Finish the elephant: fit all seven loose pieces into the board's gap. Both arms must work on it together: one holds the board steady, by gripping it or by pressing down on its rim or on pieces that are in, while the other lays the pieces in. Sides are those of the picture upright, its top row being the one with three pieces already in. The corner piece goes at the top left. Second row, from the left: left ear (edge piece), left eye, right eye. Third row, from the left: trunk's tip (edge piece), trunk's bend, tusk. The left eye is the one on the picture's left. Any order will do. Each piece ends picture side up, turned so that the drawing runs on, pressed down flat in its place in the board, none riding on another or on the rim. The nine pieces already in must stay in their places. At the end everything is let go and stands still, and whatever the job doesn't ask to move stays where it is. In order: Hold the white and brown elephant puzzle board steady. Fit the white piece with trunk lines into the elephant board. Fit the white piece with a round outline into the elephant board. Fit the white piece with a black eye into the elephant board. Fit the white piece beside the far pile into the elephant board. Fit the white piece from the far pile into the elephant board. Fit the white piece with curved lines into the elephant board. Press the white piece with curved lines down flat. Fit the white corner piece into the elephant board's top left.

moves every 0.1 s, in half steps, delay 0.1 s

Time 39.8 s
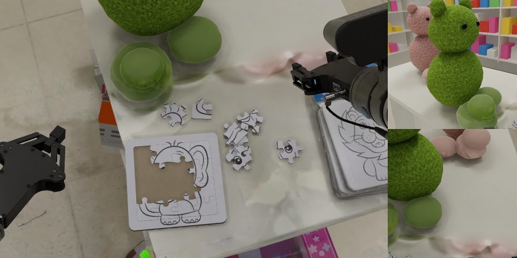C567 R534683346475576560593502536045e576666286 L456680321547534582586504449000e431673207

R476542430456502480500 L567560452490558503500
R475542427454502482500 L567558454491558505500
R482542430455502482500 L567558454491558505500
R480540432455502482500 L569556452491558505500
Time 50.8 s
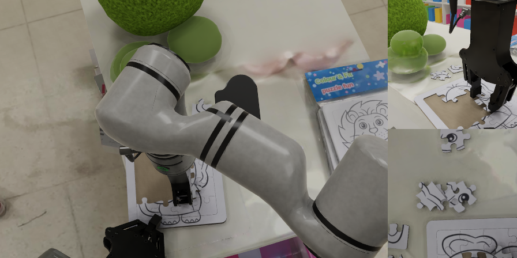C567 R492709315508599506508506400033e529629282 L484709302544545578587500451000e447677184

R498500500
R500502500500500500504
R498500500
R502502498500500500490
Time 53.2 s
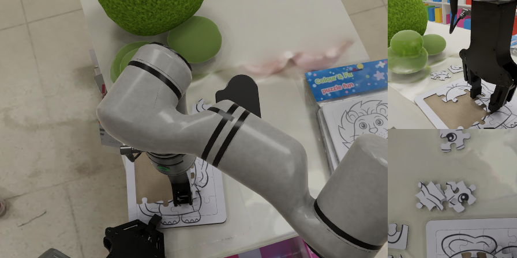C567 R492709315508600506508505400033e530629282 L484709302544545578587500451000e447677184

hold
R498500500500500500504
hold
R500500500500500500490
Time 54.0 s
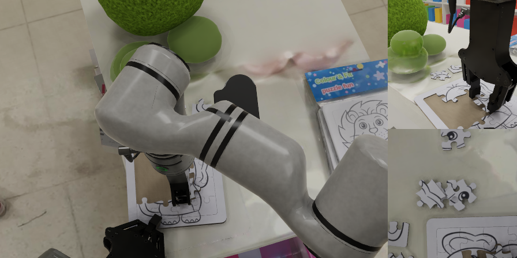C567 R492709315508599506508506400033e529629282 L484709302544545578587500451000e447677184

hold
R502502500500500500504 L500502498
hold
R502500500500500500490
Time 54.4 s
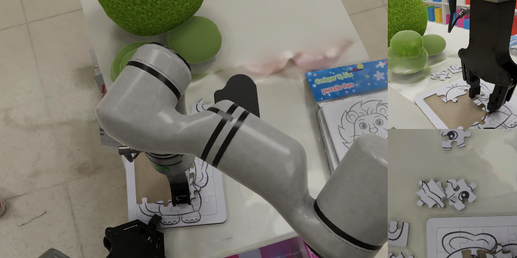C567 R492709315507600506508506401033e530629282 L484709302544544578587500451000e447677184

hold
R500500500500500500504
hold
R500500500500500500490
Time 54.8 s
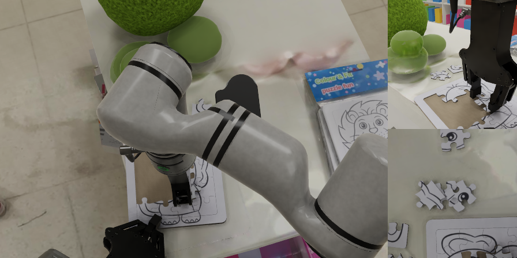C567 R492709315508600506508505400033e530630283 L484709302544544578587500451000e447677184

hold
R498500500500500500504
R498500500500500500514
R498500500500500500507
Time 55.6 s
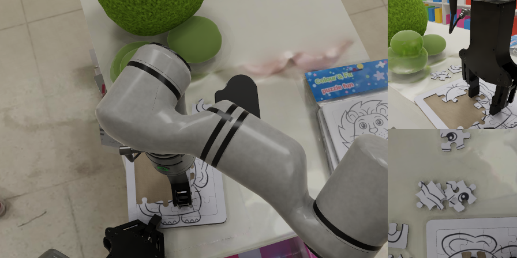C567 R492709315508599506508505400041e529629282 L484709302544544578587500451000e447677184

hold
R500492500
R500484500
R505478507500480500500
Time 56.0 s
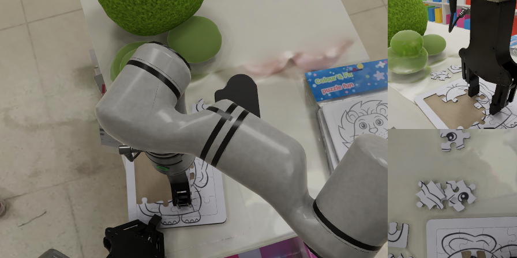C567 R492708315508600506508505400040e530629283 L484709302544544578587500451000e447677184

R511476511500460502500
R528486523500434502513
R535496531500408502513
R539502534498404502508
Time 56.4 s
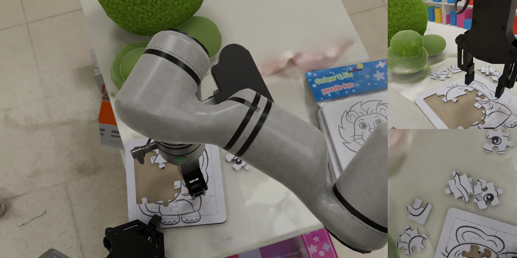C567 R494704318503600508548506413048e536633288 L484709302544544578587500451000e447677184

R539502534498404504500
R541502536498404504500
R541504536498406502500
R537502536498406500500
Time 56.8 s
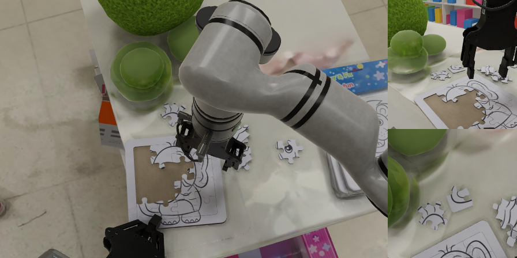C567 R501704324495600506596507472053e547637295 L484709302544544578587500451000e447677184

R537500534496406500500
R539502536496406500500
R539504536496406500500
R526510526498434498500
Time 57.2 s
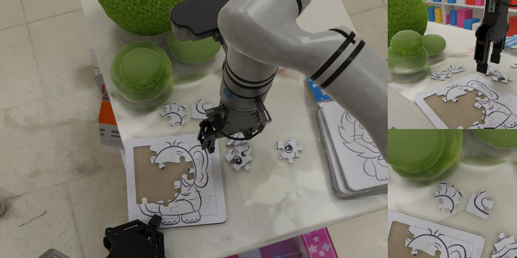C567 R508705331493600498588507546053e552633298 L484709302544544578587500451000e447677184

R516514518500462498500
R507510507500480500500
R504504502
hold
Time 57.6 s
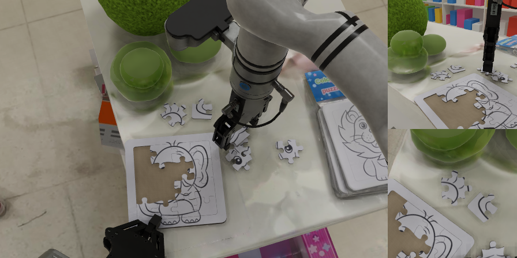C567 R511707334494600496573507568053e550629298 L484709302544544578587500451000e447677184

hold
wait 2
R502508500
R500516500
R502518498
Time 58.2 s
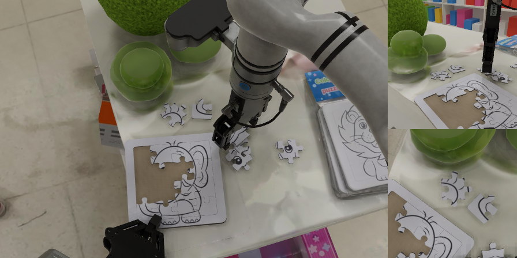C567 R511708334494600496573507568053e550630298 L484709302544544578587500451000e447677184

R502514498
R502510500
R502506500
R502504500
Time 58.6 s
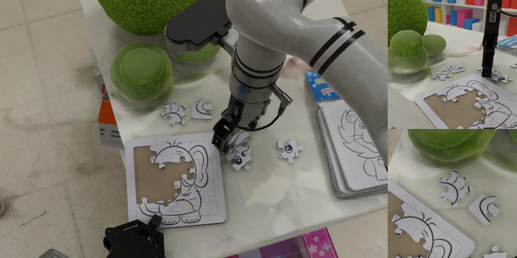C567 R511710334494600496573507568053e550631298 L484709302544544578587500451000e447677184

hold
R502502500500500498481
R502502500500500498481
R498502496498500500489
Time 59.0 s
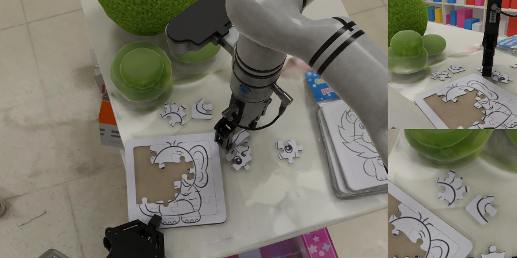C567 R511710334495600496573506568043e550631297 L484709302544544578587500451000e447677184

R498502496498500500493
R498502496500500500493
R498502496500500500493
R502498500
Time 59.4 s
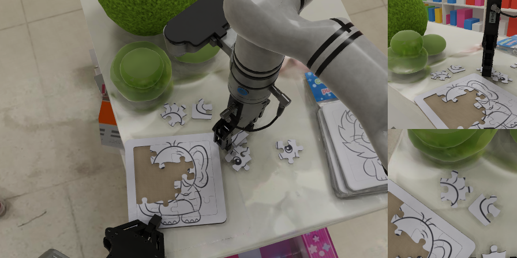C567 R511710334494600496573507568041e550631297 L484709302544544578587500451000e447677184

R504492500
R504486500
R502480502
R500486504
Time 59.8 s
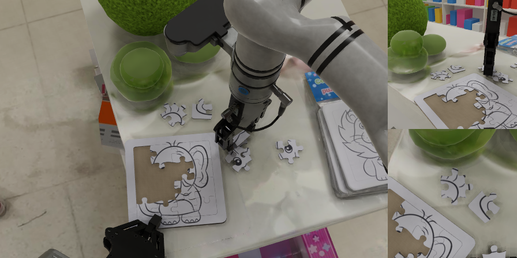C567 R511709333495600496573507568041e550630297 L484709302544544578587500451000e447677184

R498492504
R498496504
R498496504
R498496504
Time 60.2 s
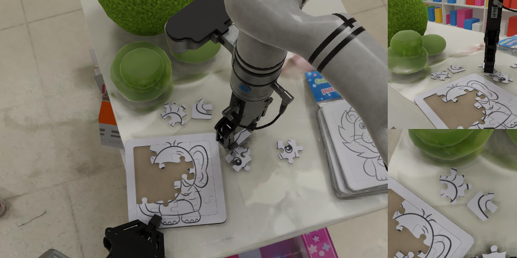C567 R512708333495600496573507568041e550629298 L484709302544544578587500451000e447677184

R498496502
hold
hold
hold
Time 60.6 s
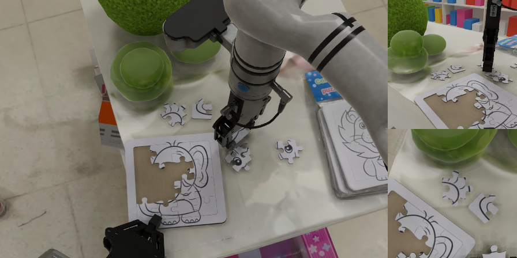C567 R511707334495600496573507568041e550629297 L484709302544544578587500451000e447677184

hold
R490492495498520500490
R481484492498538500490
R459486484498566502504
R446494477496592502500
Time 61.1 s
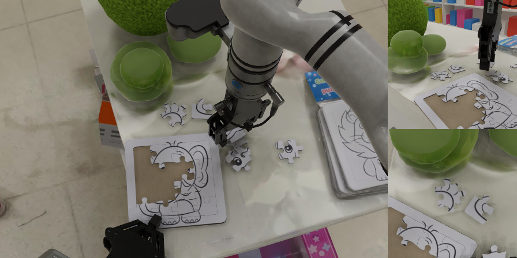C567 R509706333494600496587507548041e548628297 L484709302544544578587500451000e447677184

R440500472496594502490
R438500472498594504490
R440500472498594504504
R444502473498594504500
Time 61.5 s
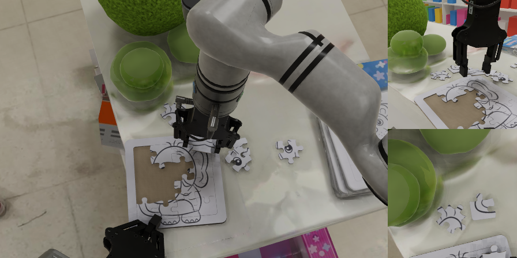C567 R497705328490599499596510474041e544630294 L484709302544544578587500451000e447677184

R440500474500594504490
R438500472501594506490
R438500472503594506504
R438500470502592504500
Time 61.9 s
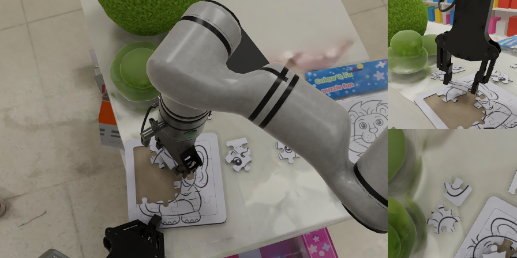C567 R486705323489599507550512414041e538632290 L484709302544544578587500451000e447677184

R452506477502566502490
R467510485504540502490
R487512493502518500490
R494510495500502500504
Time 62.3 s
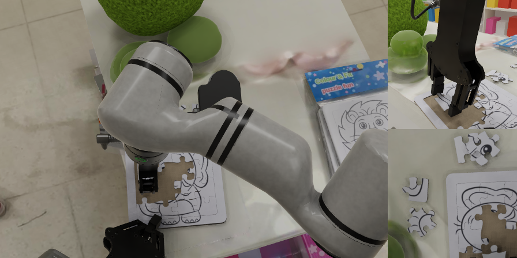C567 R478707319491599513507513401041e531630284 L484709302544544578587500451000e447677184

R496504498
R496502498500498500490
hold
R496498498502500500504
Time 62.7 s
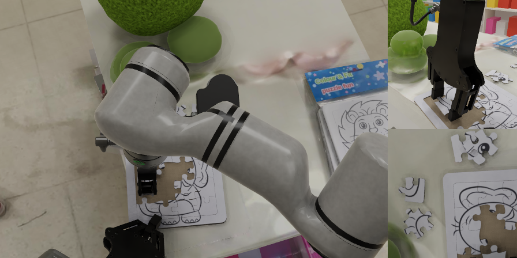C567 R478708319492599513507513401041e530630283 L484709302544544578587500451000e447677184

R496498498
R500502500500498500490
hold
R498498500500500500504
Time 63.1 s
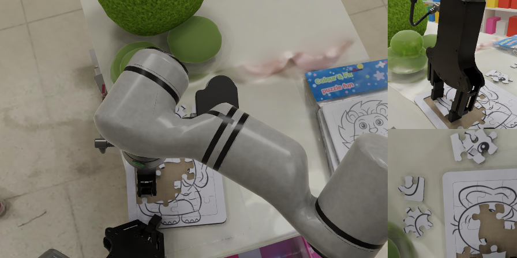C567 R478708319492599513507513401041e530630283 L484709302544544578587500451000e447677184

R496498500
R498498500500500502490
hold
R504504500500500498504
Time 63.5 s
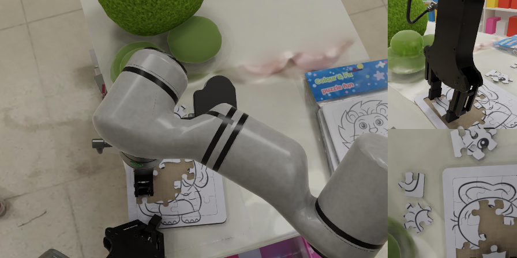C567 R477708319491599513507514401041e530630283 L484709302544544578587500451000e447677184

hold
R496498500500500500490
hold
R498498500500500502504e504506502
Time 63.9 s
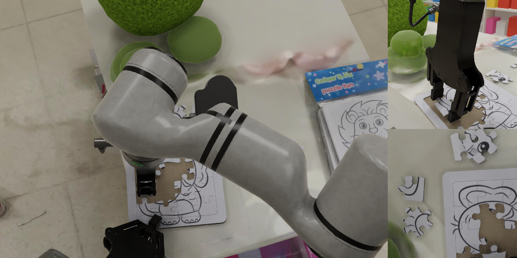C567 R478708319492599513507513401041e530629282 L484709302544544578587500451000e447677184

Re504506502
R504504498500500498490
hold
R498498500500500500504
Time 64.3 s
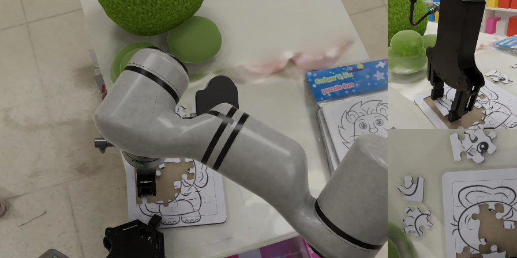C567 R478708319491599513507513401041e530630283 L484709302544544578587500451000e447677184

hold
R498498502500500502490
hold
R504502500
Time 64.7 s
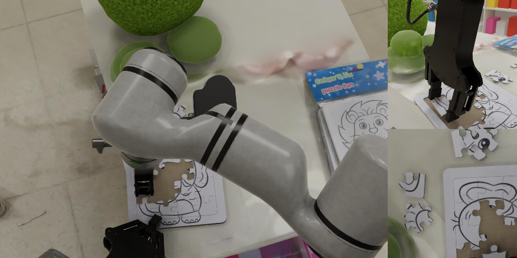C567 R477708319491599513508514401041e530630283 L484709302544544578587500451000e447677184

R502500500500500500504
hold
R500502500500500500490
hold
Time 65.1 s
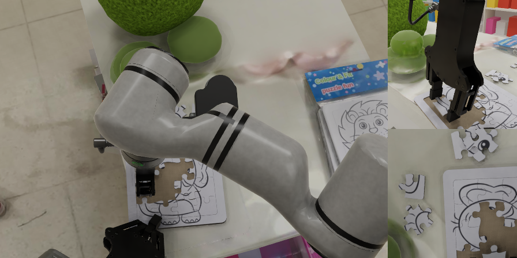C567 R477708319491599513507514401041e530630283 L484709302544544578587500451000e447677184

R500500500500500500504
hold
R498500500500500500490
R498502500
